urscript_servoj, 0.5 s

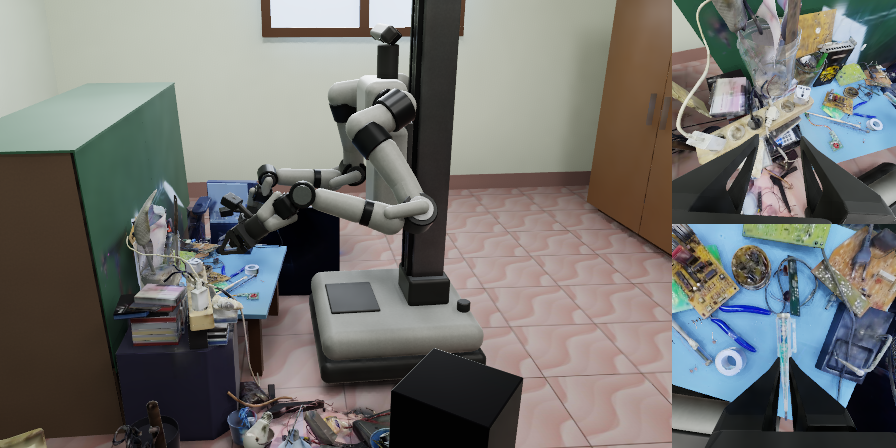R joints 14 16 -3 -116 -1 75 -12, 464 -213 69, 36 6 -93, 15 -99 0, 10. L joints 28 42 22 -143 28 52 -23, 480 247 241, 72 -33 -61, -42 -91 0, 50. Torso joints 249. Base. Camera 375 1709 830, -11 -93 -34, -99 12 0
servoj([0.2478, 0.2803, -0.0513, -2.0181, -0.0124, 1.3040, -0.2056]) # right
rq_move(227) # right
servoj([0.4840, 0.7343, 0.3861, -2.4907, 0.4827, 0.9026, -0.4008]) # left
rq_move(112) # left
set_torso([0.249])
set_base([0.000, 0.000, 0.0000])

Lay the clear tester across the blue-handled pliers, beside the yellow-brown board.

servoj([0.1352, 0.5181, -0.2313, -1.9756, -0.0037, 1.1657, -0.4104]) # right
rq_move(255) # right
rq_move(108) # left
set_base([0.000, 0.000, -0.0005])
